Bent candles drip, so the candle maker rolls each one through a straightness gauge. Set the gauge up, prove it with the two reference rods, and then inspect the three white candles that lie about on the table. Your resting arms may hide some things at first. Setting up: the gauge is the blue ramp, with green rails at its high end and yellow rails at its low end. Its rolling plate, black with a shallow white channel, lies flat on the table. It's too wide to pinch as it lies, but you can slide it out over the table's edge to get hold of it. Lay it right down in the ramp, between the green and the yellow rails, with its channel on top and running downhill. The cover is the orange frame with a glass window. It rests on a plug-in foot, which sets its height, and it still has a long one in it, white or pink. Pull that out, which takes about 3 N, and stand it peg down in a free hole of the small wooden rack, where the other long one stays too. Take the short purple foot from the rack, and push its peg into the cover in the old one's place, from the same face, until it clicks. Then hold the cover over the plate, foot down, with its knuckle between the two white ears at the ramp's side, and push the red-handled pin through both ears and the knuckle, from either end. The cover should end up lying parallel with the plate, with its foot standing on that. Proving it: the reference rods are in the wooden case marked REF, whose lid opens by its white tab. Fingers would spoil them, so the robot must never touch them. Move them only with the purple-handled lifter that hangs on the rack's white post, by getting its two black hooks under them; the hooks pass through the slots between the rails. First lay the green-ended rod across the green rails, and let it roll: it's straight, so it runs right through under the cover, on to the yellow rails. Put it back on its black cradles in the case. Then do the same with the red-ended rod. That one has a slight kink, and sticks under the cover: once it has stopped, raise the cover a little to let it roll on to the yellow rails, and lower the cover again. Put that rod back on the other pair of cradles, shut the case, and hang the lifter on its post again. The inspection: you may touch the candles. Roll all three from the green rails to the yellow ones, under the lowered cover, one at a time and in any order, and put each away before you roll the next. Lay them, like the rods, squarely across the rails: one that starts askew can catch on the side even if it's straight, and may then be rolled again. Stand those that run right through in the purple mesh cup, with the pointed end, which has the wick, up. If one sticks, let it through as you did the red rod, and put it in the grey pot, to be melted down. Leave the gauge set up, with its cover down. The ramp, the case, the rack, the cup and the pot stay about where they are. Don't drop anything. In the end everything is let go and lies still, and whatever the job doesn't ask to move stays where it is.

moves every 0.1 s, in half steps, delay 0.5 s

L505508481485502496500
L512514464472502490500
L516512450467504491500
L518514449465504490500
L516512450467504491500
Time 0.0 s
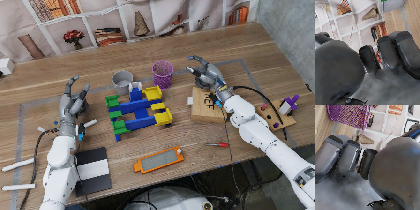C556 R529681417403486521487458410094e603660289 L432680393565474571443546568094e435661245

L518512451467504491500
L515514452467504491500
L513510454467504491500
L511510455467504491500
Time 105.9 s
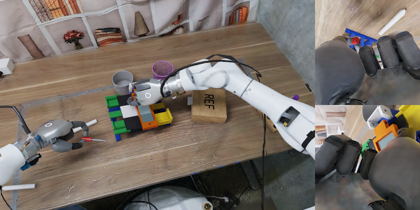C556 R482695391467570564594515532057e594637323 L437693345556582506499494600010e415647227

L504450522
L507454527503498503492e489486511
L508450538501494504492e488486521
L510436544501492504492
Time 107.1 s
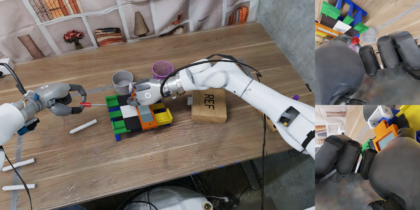C556 R482695391467570564593515532057e594637323 L439666363551585512485495599010e411642235

L522532556502490499492
L518546547504490499492
L514560539502490501492
L512540522
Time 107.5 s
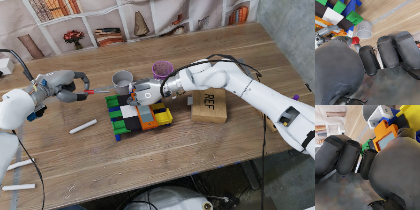C556 R482695391467570564593515532057e594637323 L441663372548586515479494598010e412643242

L512538522501496498492
L508542531502494499492
L513552529500494500492
L509540526500494500492
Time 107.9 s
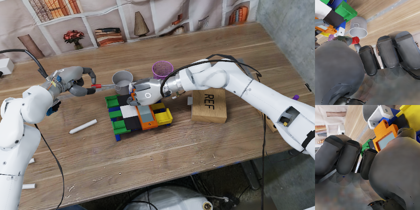C556 R482695391467570564593515532057e594637323 L444672384546586522470492595010e418647249

L506520514
L509514511
L511516511
L514518508502498501492
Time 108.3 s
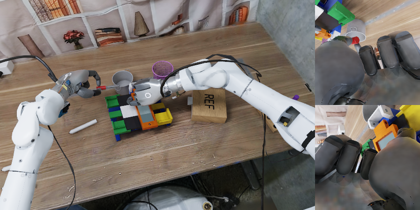C556 R482695391467570564593515532057e594637323 L446681389545586524466492594010e421650252

L510514507
L511514505
L509514505
L509512505
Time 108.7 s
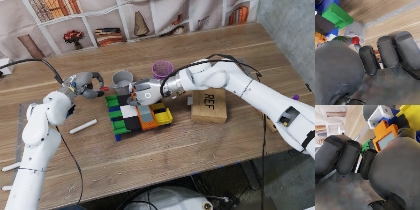C556 R482695391467570564593515532057e594637323 L448686392545586525464492593010e424651254

L509510507
L509506505
L505502504
hold
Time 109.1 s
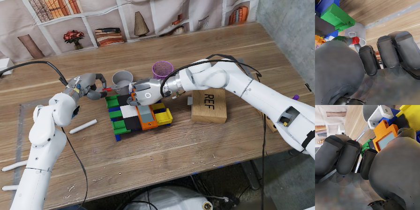C556 R482695391467570564593515532057e594637323 L449689394544586526463491593010e426652255

hold
L502496501
L502496501
hold
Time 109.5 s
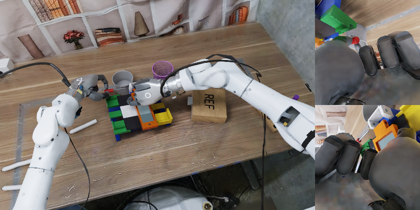C556 R482695391467570564593515532057e594637323 L451691394544586525463492593010e427653256

R500500508 L508498502499500504492
R498500516497500497490 L512498503498500506492
R498502514 L513496504
R496502513 L512498503499502502492
R498506514 L510500503
R499506510 L508500502
R499504510
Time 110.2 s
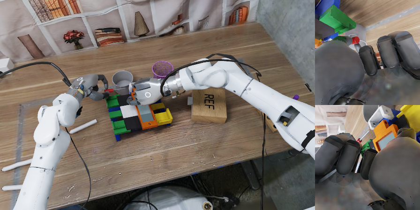C556 R482695392467570563593515532057e593637323 L451692395543587525463491593010e427653256

R497504510
R500504508
R501504504
R501504502
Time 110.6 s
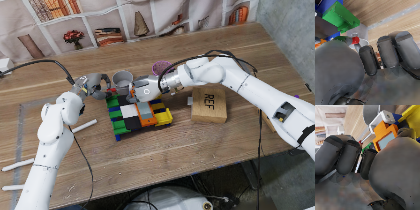C556 R481695394467571562594515532057e590636325 L453691395542587524464491593010e427653257

R502504501
R502504501
R502504501
R502504501
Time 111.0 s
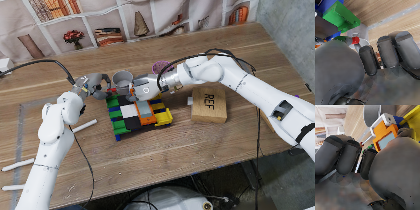C556 R481695396467571562594515532057e589635326 L453691395542588524464491593010e427653257

R502504501
R502504501
R502504501
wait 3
R502504501 L503500503
R502506501499500498490 L507502504502500499493
R502506501 L509502505
R502504501 L510506503
L514508502
L516506502
L512504503
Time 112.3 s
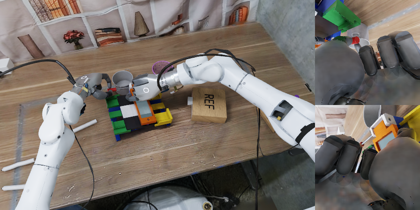C556 R480695396467571562594515532057e589635326 L454691396542587525464491593010e428653258

L511504505
L511504505
L509504505
L506504502
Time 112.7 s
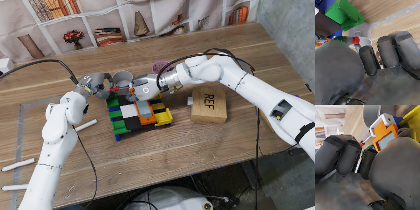C556 R480695396468571562594514532057e588635326 L456691396542587525464490593010e429653258

L500502500
hold
hold
L504502501
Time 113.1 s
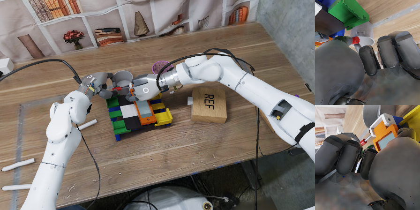C556 R480695396468571562594514532057e588635326 L458692397542587525464491593010e430654259

L509504505
L513504506
L513504504
L513504506
L513504506
L515504504
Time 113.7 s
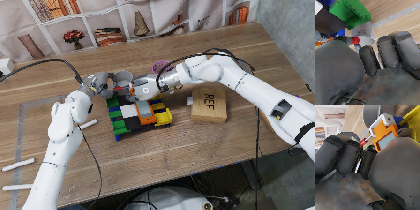C556 R480695396468571562594514532057e588635326 L459692398542587525464491593010e431654259

L513504504
L512504503
L508504502
L506502502
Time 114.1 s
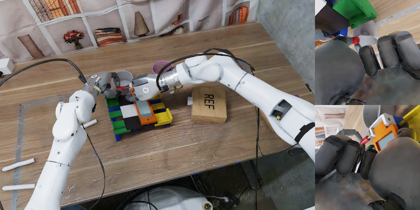C556 R480695396468571562594514532057e588635326 L462693398542587525464491593010e432654260

L506502500
L506502500
L504502499
L504502499
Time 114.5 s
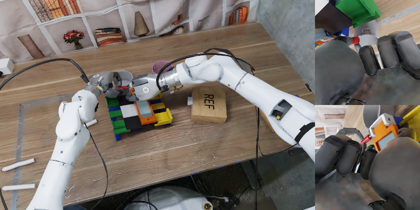C556 R481695396468571562594514532057e588635326 L463693399542587525464490593009e433654261

L506502500
L506502500
L504502499
L504502499
L506502500
L504502499
R500500500500500500518 L502502501
R500500500500500500518 L498502501501502498493
R504486493500500500515
R503462488
R499450489
R498456491
R500464494
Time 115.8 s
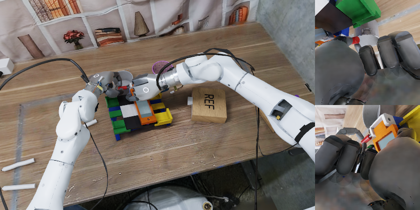C556 R481696396468572562594514532062e589635326 L464693399542587525464490593009e433654261

R497474497
R495482503
R493486502 L504502501
R495488503 L510504503
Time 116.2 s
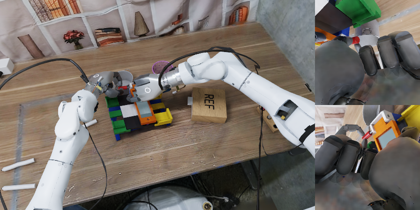C556 R483692393469572562594513532070e592634325 L464693399543587525465491593009e433654261

R495488503 L515504506
R493488504 L517506505
R493486504 L517506505
R493486504 L522506504
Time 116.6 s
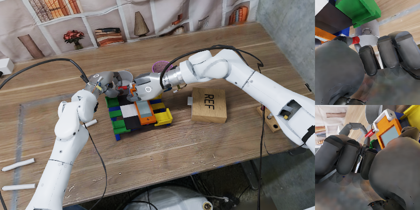C556 R483690392469572562594513532070e593634325 L464693399543587525465491593009e433654261

R493486504 L518506501
R493486504 L511504499
R493486504 L507504498
R495488503 L507504498
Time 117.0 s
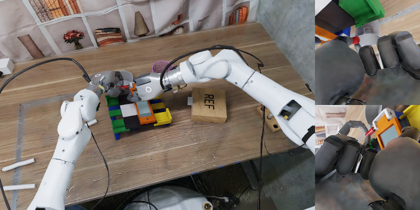C556 R483690392469572562594513532070e593634325 L465693400543587526464490593009e434654262

R497492503 L505504497
R498496501 L505502497
L503502497
L503502497
